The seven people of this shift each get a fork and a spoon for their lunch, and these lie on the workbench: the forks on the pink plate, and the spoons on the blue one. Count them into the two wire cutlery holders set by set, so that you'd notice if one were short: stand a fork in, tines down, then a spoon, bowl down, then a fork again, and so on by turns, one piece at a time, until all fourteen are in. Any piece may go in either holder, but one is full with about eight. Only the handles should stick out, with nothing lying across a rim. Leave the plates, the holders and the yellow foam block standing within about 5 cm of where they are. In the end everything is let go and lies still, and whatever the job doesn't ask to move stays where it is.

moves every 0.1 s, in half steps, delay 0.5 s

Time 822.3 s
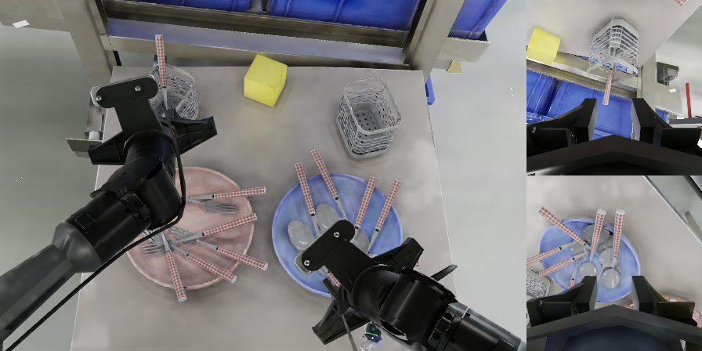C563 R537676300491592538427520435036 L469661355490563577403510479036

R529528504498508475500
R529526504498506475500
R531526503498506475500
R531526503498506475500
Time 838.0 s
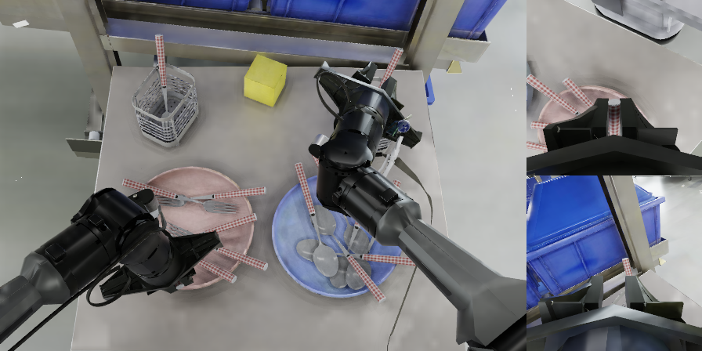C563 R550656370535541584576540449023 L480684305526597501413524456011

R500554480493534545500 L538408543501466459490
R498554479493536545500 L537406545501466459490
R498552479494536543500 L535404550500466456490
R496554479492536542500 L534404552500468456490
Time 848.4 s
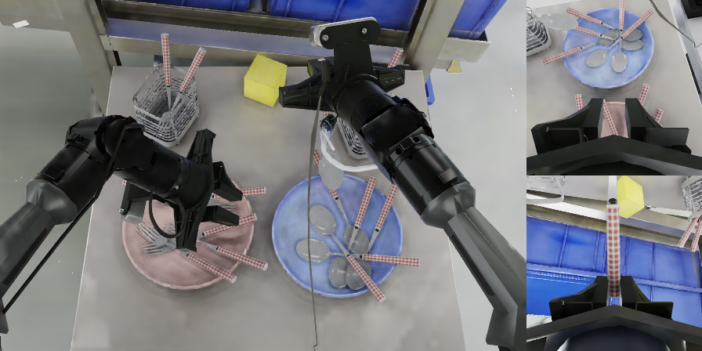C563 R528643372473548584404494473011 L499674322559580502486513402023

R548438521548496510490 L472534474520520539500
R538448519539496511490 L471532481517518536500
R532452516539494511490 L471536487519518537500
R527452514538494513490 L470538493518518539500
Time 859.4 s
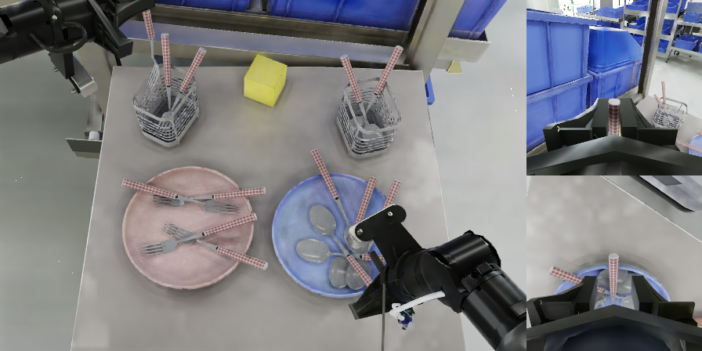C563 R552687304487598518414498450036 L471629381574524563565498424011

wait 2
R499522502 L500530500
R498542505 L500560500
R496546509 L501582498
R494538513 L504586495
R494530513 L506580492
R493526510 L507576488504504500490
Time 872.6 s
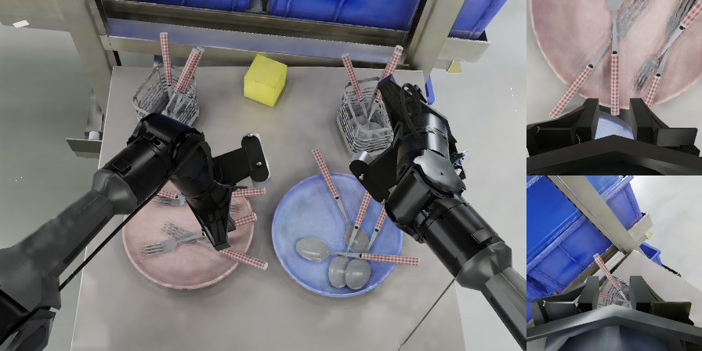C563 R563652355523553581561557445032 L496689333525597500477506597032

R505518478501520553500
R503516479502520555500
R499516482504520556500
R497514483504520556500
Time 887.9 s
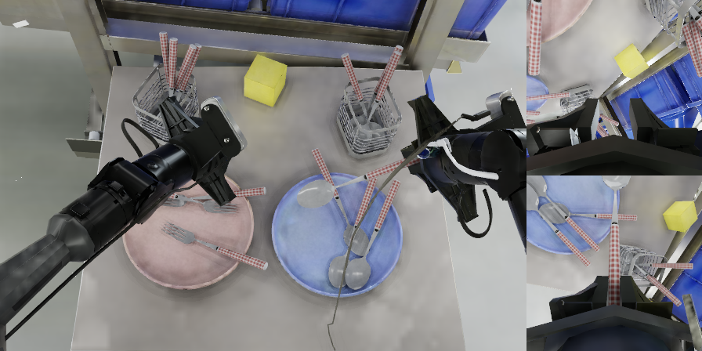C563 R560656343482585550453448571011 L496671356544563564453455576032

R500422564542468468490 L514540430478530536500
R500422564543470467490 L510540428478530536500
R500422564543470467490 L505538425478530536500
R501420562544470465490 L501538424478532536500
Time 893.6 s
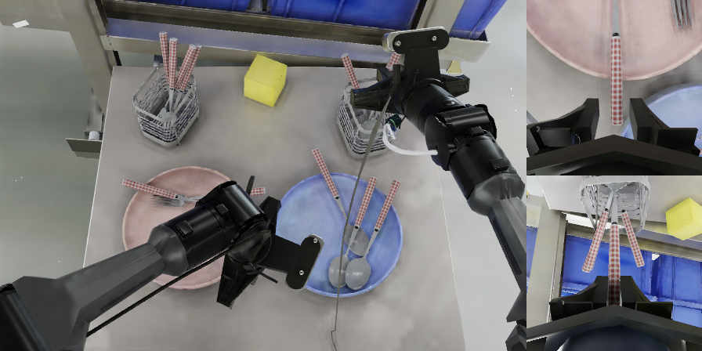C563 R555661378484557581402499482011 L509697315511599505544491590032

R508480462 L502506505500500500482
R509464454 L502506505500500500490
R519476447489504504500 L503482503498500495490
R527496444479508508500 L503458503496500489490
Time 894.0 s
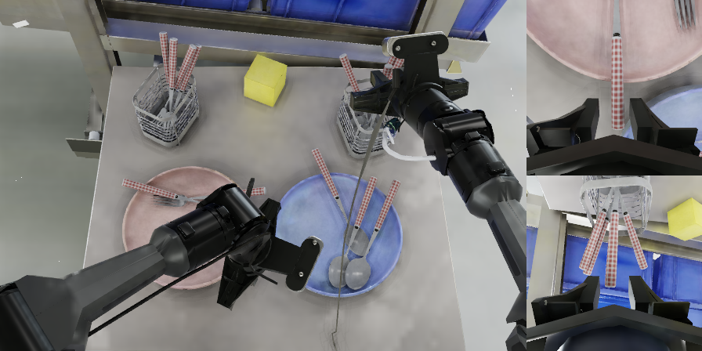C563 R555661378485555582402500482032 L509699315511599505544491590019

R530526452471512511500 L505430504494498480490
R529546460468512512500 L507408505492498473490
R521550472473510512500 L507410505494498473490
R520552474473510512500 L511410516499494469490
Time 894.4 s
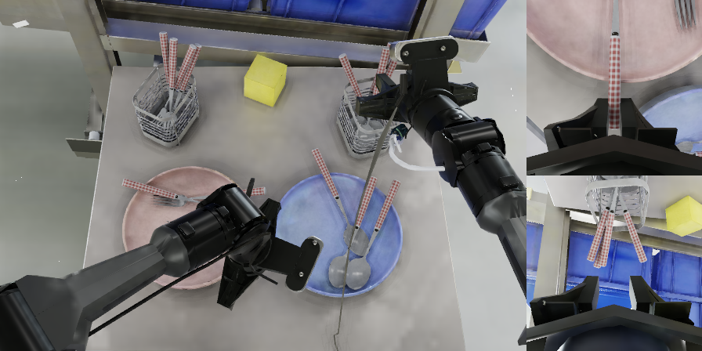C563 R557654372485554583402500483032 L509699315512599504543491590011

R518552473472510514500 L515410524500490465490
R515548476475508513500 L515420524503490469490
R514550473475506513500 L517414530506488468490
R513554471472506514500 L518408534506486466490
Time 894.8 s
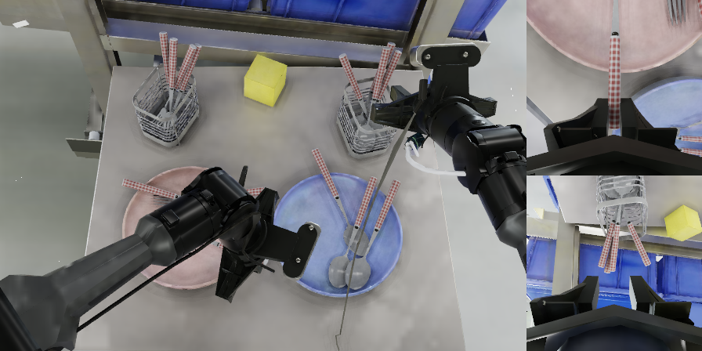C563 R562657366487562577401493489032 L510689316522597500540490591011

R510550472474506515500 L519412532506486466490
R507550470473506516500 L517406536509484465490
R506552468471506516500 L517400540510482463490
R503550469471506516500 L515404540512484464490
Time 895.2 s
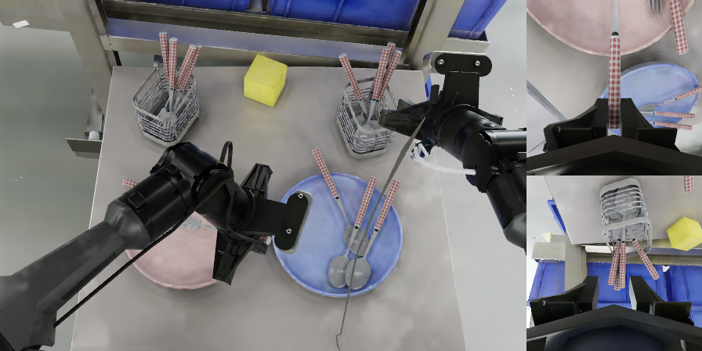C563 R565661364487568572401486495032 L511679320536593502533486593011

R502550466470506517500 L513398541513484462490
R500552465471506520500 L510392542513482460490
R498552464471504520500 L510392542513482462490
R495550463471504520500 L506388542513482460490
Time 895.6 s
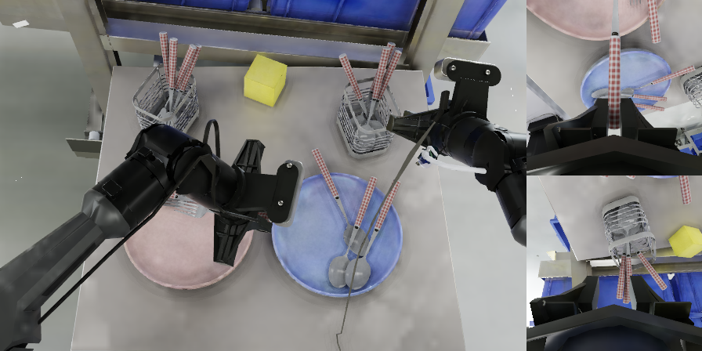C563 R568665360485573566402478502032 L512668326549587508521479596011

R493548462471502520500 L502384540513482460490
R490546463471502522500 L500384539513482460490
R488544462471502522500 L496380540514484458490
R485544460470502524500 L493378541512482457490
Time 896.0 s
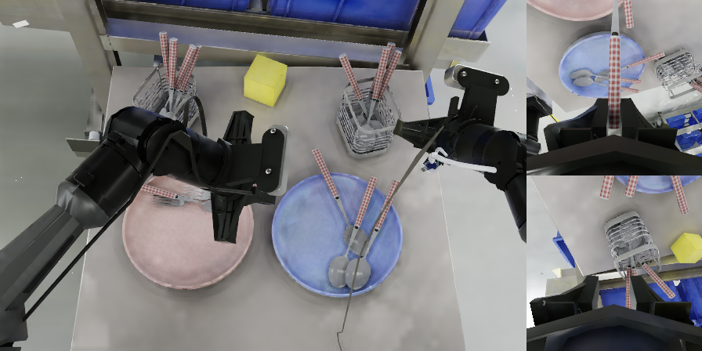C563 R569668357483577562404472508032 L512658332559579515511474596011

R483544460470502524500 L491378540512484457491
R481546459469502526500 L484376541514484458491
R478546460470500528500 L480374541515484456490
R476546461470500528500 L478376540515484456490
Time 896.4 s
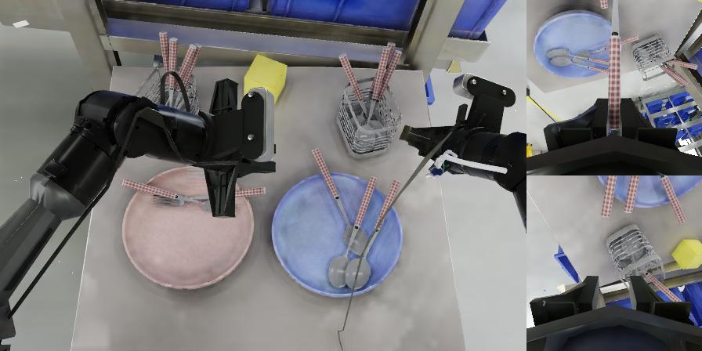C563 R570671354479580557407466513032 L511647338568570522499470596011

R472552466471498526500 L468384547513482456491
R467560470473498527500 L460392555511482457490
R466564472473496525500 L458402556508482458491
R468560477477496523500 L453424562504480460490
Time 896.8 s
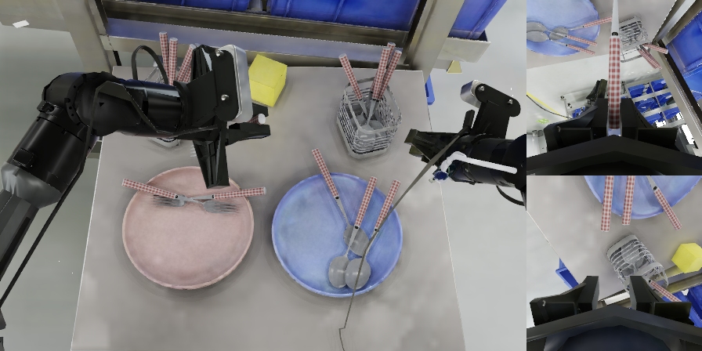C563 R571674351473582551411458520032 L506634346577556531484470594011

R471554483481496518500 L449446567501480463490
R473550486485496515500 L448458569498480466490
R474542484485496513500 L444468567497480468491
R473532482484496512500 L443472564497478468491
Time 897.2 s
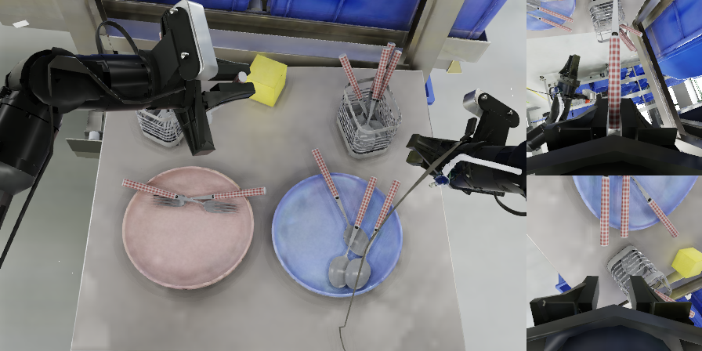C563 R569678349468582547415454524032 L500625353581544538473471592011

R474526480484496512500 L442474562497478468490
R474524480483496514500 L440480557496480470490
R474524480483496514500 L442486551494482473490
R474524480484496512500 L448486543495484476490
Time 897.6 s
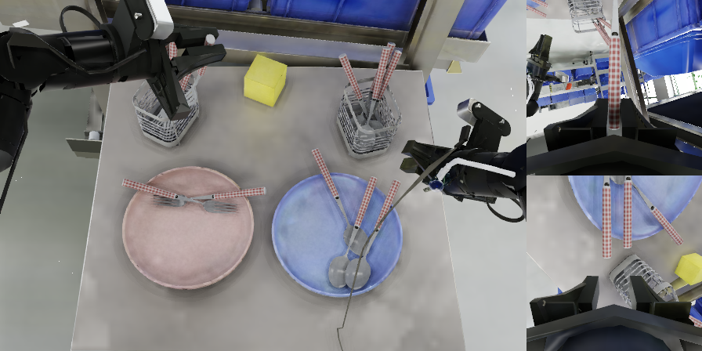C563 R569683349467582546416452525032 L491625364582537545460480589011

R476520481486494511500 L459482532497486477490
R481512483490496509500 L477472518500490480490
R489508486493496506500 L481470513502492481490
R495504491 L484468511504494482490
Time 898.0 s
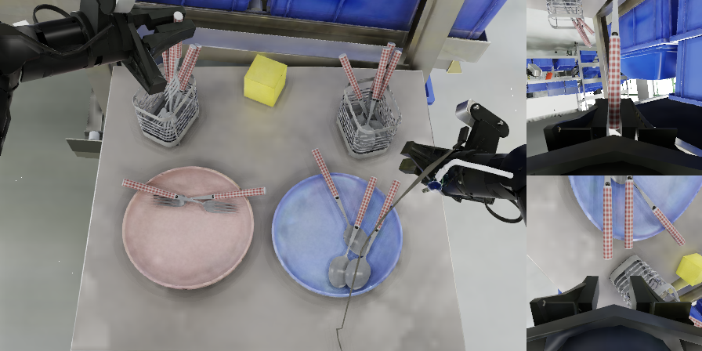C563 R569684349467583546416452526032 L480628374579531552448489585011

R497502497 L483468510504494482490
L485470509505494485490
L486468507505494485490
L489466506504494486490
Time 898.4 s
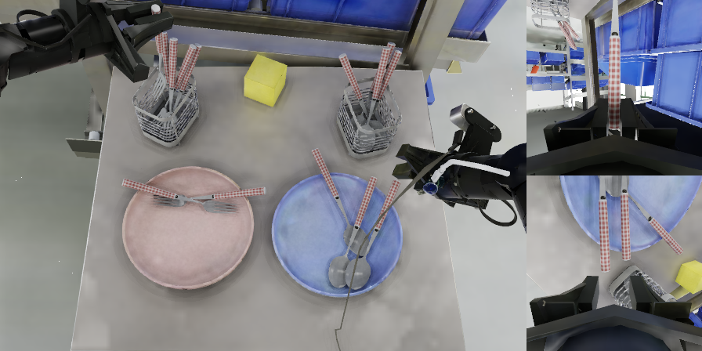C563 R566686347462583541418450527032 L474631379577530556443495582011

L489466506504496486490
L489466504505496485491
L493462501506496485490
L499458497506498485491
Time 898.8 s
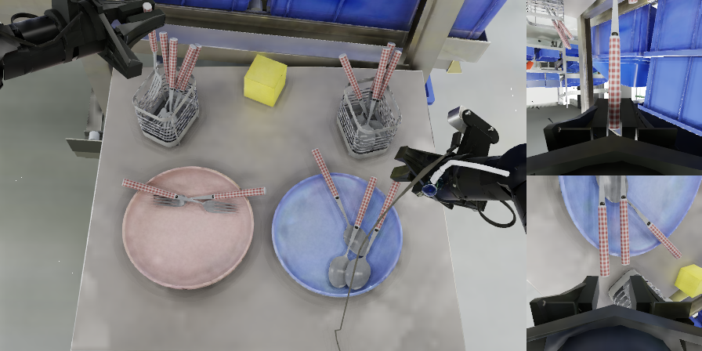C563 R566686347462583540418449527032 L471633381576529558440498580011

L502456496507498488491
L502456495507500488490
L502456495507500488491
L502456495507500488490
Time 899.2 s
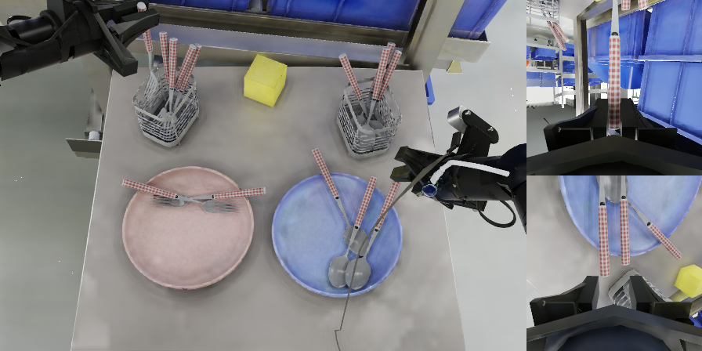C563 R566686347462583540418449527032 L469634382575529559438500579011

L502460495507500490490
L502468495507500494491
L501474494
L500482496
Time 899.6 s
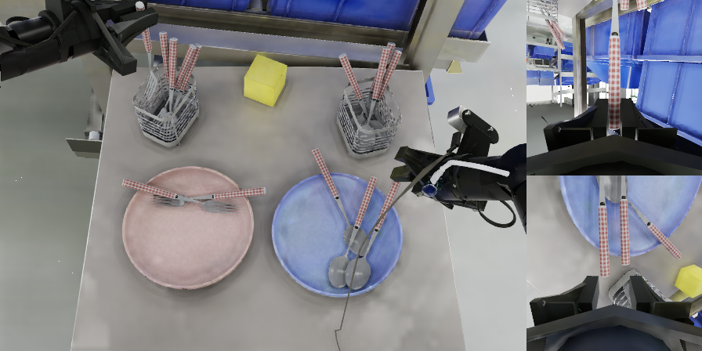C563 R566686347462583540418449527032 L469634383575528560438501578011

L499490497
hold
hold
hold
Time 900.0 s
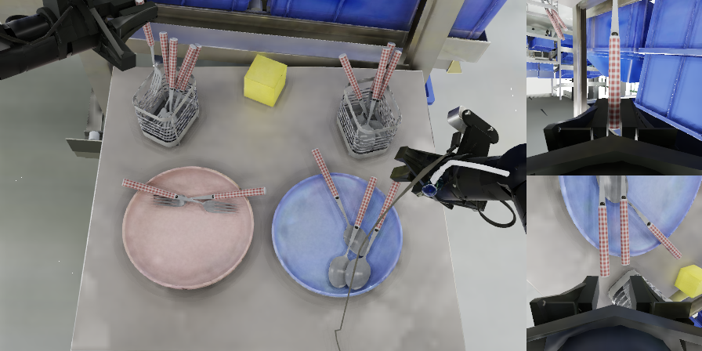C563 R566686347462583540418449527032 L469631382576524560438502578011

hold
R496520505 L502532501
R491538511 L502562501
R490544513 L503586499
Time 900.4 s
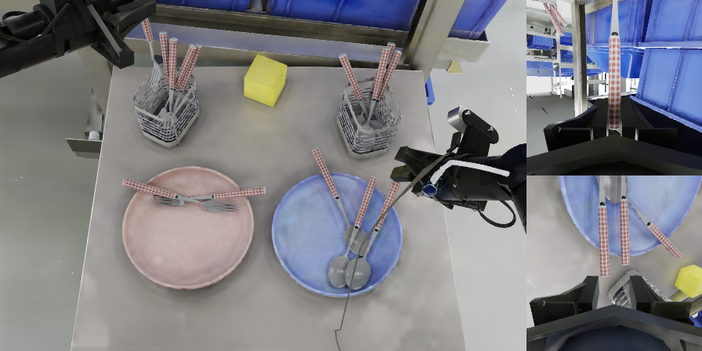C563 R566686347462583540418449527032 L469629382576523561438501578011

R491542511 L504598500
R491534509 L506596496
R492528508 L509594491
R492526508 L512596488
R494520504 L515580487496506498491
R494518504 L516570488496508498491
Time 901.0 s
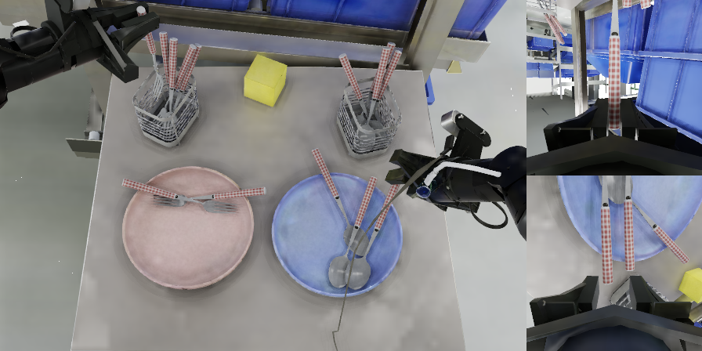C563 R565692348461584539418449527032 L469640382576523561437501578011

R495518502 L520564485496508498491
R495516502 L521550483496510498491
R496516500 L521538483496512498491
R496510500 L523524482497512497523
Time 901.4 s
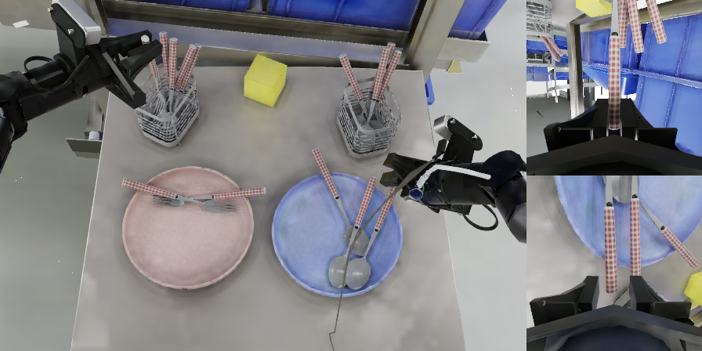C563 R564696349461583539418449527032 L468653382573523564434499575011

R496506498 L524520480497514497523
R496502498501500498468 L509504469497514497517
R496502498501500498468 L494488458495512496500
R498502499501500498483 L485472441488512493500
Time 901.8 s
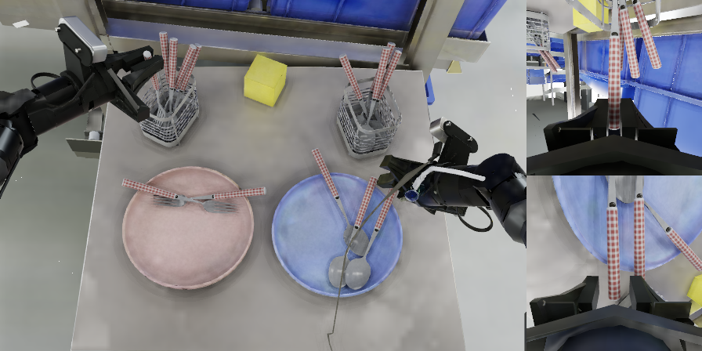C563 R563699350461583539418449527032 L467659382572524565433499574013

R499502497501500498490 L482460431481512489500
R499486497503500497491 L498478431467510485500
R501470498508500497491 L514504438457508483500
R501448498513500495491 L523526447449504482500
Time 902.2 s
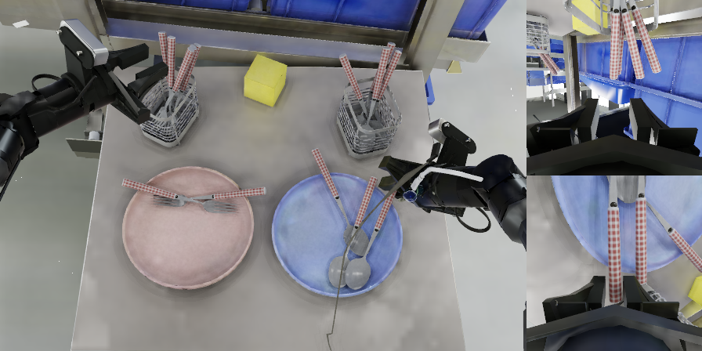C563 R563699350461583540418449527011 L466659382572524566433498574032

R502430501517500490491 L523536453447500481500
R508418508524500486491 L525540459447496481500
R513414515529500484491 L523542462448494484500
R525410528534500482491 L522546466448492484500
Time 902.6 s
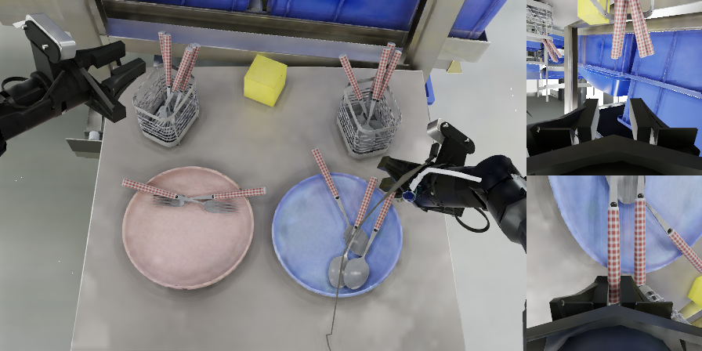C563 R563698350462583541418449526011 L461651374571527565430513570032

R531406540537502481491 L520546465448490484500
R537404545537502481491 L519550467448488484500
R541402546538504479491 L518550469450486484500
R545400546540504478491 L518552469449486486500
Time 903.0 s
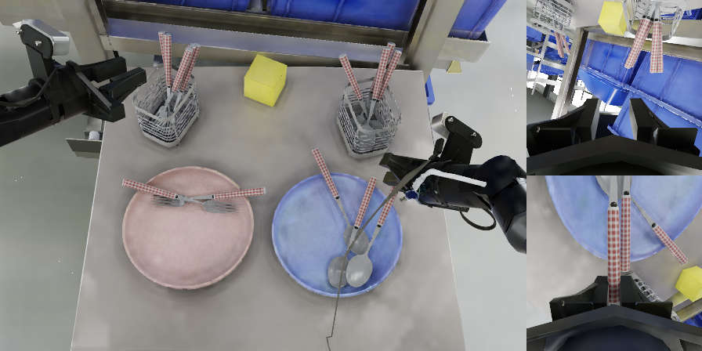C563 R563689349465581547415451521011 L462652370570533563429534561032

R548398545541504477491 L519554471449486486500
R550394544541504477491 L519556471449484486500
R550390544541506477491 L518558473448484488500
R549386542542506475491 L517560472450482489500
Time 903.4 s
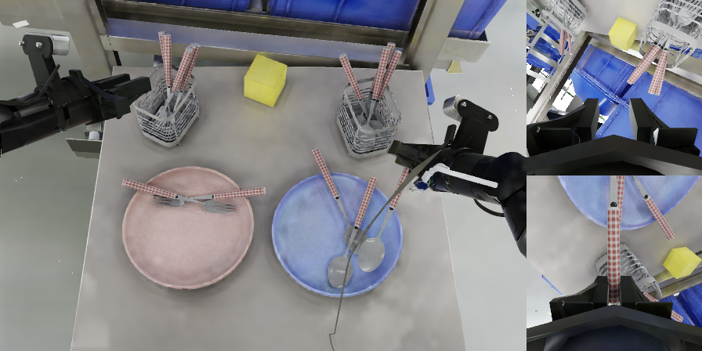C563 R566677354471575559411455513011 L463655366568540561429555544032

R547382538544506474491 L515560472449482491500
R541380536544506474491 L513560471451480492500
R537376534546506475491 L511562470451478492500
R527376534547506477491 L508562471452476494500
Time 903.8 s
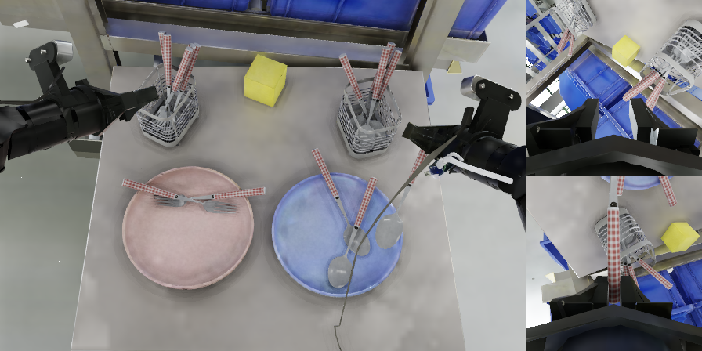C563 R571665358477568570408462506011 L466659362567547558432570522032

R517374531549506478491 L504562471454476495500
R489380530549502482491 L500562470453474497500
R465384530551500488491 L496564470455474498500
R444398532551496494491 L494564469456472500500
